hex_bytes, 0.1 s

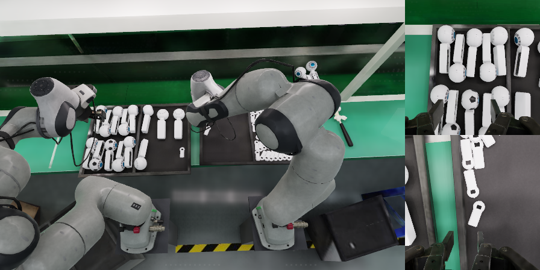R -12 1009 594, 3 100 0, 100 -3 -4, 37. L -491 862 532, -1 96 26, 100 0 6, 68. Camera 1109, -2 89 46, 100 2 0

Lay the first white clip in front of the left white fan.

83A82782A7F88038DF94D8008008008008008003AF
